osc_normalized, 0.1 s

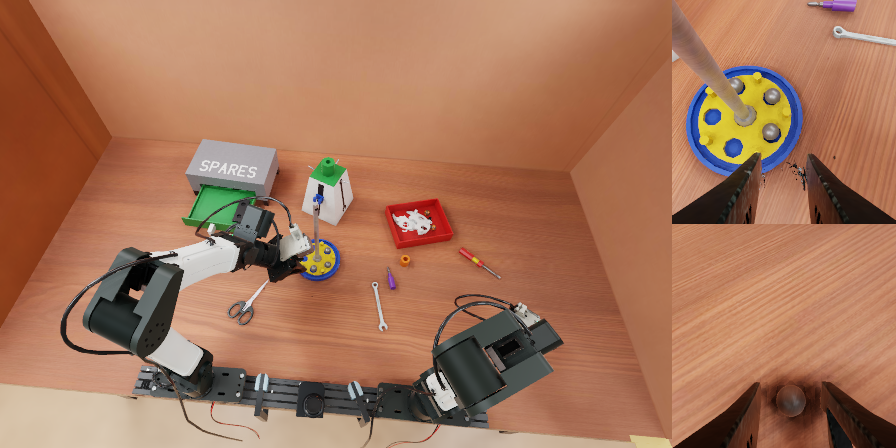R 173 -459 17, 49 -31 -81, -55 -84 0, 39. L 290 59 84, 25 -63 -74, -93 -37 1, 28. Camera -132 -47 920, 55 3 -83, 9 -100 2

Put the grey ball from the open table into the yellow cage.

[0.000, 0.000, 0.000, 0.000, 0.000, 0.000, 0.22, 0.010, 0.008, 0.000, 0.000, 0.000, 0.000, 0.41]
